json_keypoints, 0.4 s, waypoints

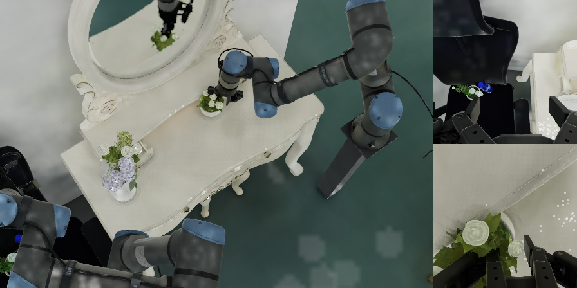R 424 -143 212, 8 10 -99, -63 -76 -13, 33. L 371 630 566, 46 1 -89, 2 -100 0, 88. Camera -274 375 1902, 31 -22 -93, -57 -82 0
{"right": {"points": [414.3, -155.2, 331.2, 441.1, -122.8, 215.7, 407.7, -162.9, 208.7]}, "left": {"points": [315.1, 628.5, 672.4, 371.8, 576.3, 565.8, 369.5, 683.9, 566.3]}}

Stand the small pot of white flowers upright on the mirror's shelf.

{"right": {"points": [416.6, -156.5, 331.2, 432.4, -136.4, 213.5, 419.6, -151.6, 210.9]}}
